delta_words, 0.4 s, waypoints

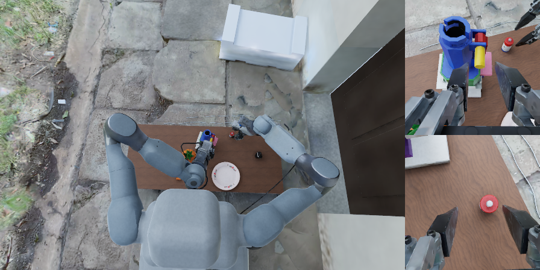R 188 1285 429, -36 92 15, 41 1 91, 50. L 34 1136 324, 24 70 67, 95 -2 -32, 28. Camera 1529, 0 95 31, 100 0 0

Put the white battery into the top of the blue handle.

R right 11 down 13 away 10 tipnear 3 cw 1 tipright 7 open 1 L right 0 tipaway 0 open 1
